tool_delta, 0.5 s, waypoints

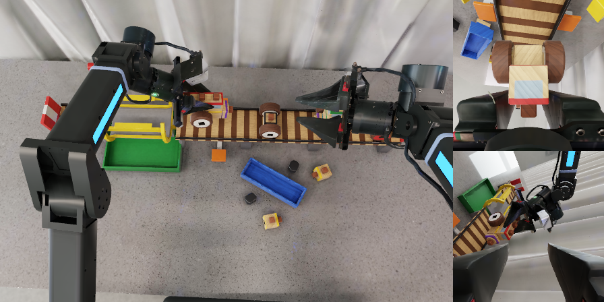R 130 536 263, -93 27 26, -17 -91 37, 46. L -48 670 355, 80 59 1, -6 8 99, 31. Camera 845, -1 94 33, 100 1 0

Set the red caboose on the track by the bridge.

R502500494500500500501 L519494505504503512469
